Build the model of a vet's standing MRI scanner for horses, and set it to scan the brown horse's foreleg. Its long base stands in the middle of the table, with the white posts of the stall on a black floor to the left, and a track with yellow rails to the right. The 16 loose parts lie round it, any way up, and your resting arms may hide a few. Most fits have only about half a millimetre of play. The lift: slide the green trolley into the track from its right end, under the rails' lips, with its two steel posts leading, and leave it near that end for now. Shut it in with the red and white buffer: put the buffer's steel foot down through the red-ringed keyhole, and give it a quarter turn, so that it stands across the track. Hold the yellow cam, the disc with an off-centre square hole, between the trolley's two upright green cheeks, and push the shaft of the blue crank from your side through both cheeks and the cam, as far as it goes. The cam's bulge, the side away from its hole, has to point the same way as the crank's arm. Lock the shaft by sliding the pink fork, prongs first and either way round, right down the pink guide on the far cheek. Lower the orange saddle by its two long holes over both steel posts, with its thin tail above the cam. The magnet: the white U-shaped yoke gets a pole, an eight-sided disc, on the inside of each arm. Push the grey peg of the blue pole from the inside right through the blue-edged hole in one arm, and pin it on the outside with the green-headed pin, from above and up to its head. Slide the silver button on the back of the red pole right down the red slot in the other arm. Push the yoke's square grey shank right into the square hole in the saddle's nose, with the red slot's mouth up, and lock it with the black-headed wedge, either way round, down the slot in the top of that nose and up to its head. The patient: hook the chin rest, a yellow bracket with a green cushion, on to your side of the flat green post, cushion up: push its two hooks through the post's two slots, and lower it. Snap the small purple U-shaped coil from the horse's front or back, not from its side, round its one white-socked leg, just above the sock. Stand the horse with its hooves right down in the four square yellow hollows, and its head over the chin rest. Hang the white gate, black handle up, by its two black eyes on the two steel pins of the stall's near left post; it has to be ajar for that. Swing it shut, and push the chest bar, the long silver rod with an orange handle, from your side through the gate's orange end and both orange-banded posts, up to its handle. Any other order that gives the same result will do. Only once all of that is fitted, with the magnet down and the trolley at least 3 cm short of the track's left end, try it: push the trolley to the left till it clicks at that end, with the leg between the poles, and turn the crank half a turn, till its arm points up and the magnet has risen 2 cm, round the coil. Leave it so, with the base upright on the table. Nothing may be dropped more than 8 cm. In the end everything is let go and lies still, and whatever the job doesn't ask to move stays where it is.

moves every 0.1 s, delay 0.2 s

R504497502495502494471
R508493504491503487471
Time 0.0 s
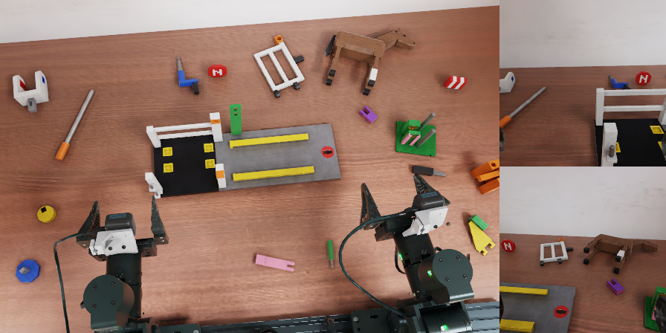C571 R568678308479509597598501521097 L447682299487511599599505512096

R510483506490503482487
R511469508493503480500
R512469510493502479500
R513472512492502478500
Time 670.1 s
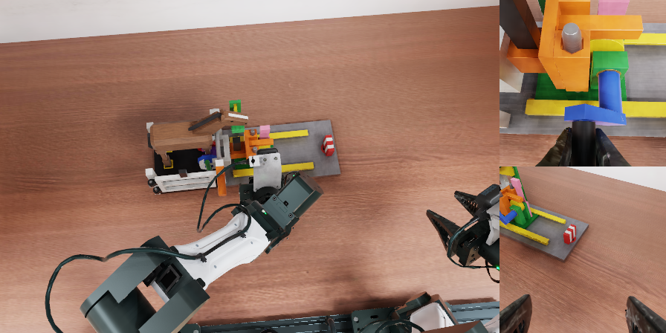C571 R588674297452546575584500555060 L509712320489571570599503513012

L497509499
L498511499
L500513499
L503513498
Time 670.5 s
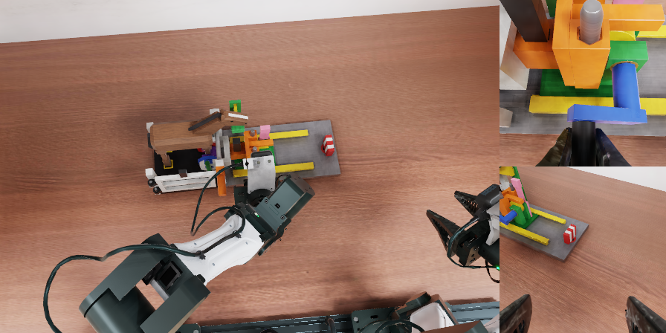C571 R588674297452546575584500555060 L507715320490571570599501513012

L505512498
L506511498
L507509499
L506508499
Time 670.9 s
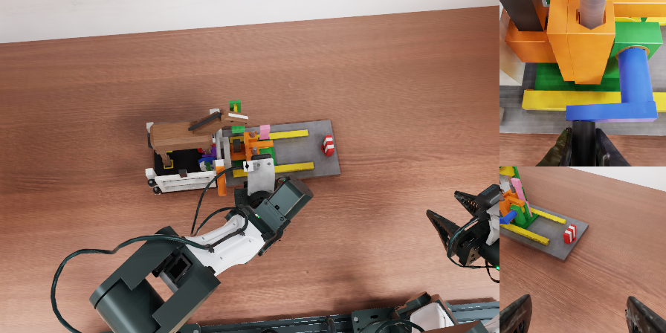C571 R588674297452546575584500555060 L507719320490571569599502513012

L507507500
L507506500
L508505500
L508504500
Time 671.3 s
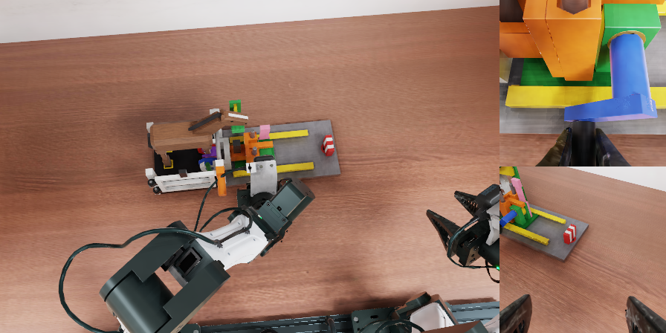C571 R588674297452546575584500555060 L509722320491571569599502512012

L509504500
L509503500
L510502500
L510502500
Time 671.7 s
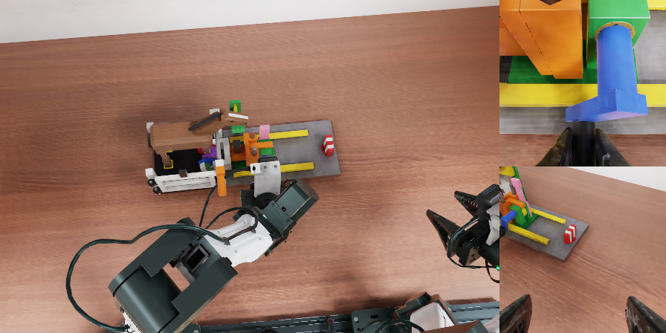C571 R588674297452546575584500555060 L510723321490571570599502512012

L510501500
L509501500
L509500500
L510500500
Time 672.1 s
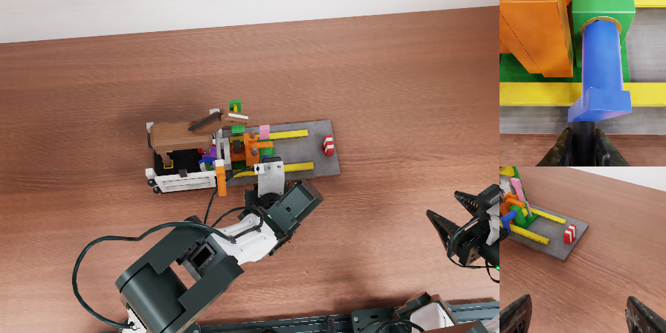C571 R588674297452546575584500555060 L512724321490571570599503512012

L509500500
L508500500
L506499499
L506499499
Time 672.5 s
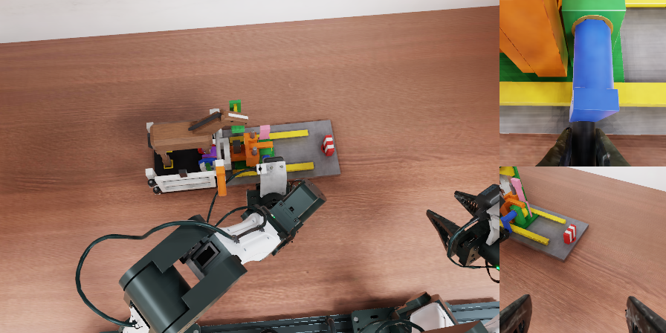C571 R588674297452546575584500555060 L513724321489571570599503512012

L505499499
L505499500
L504499499
L502499499
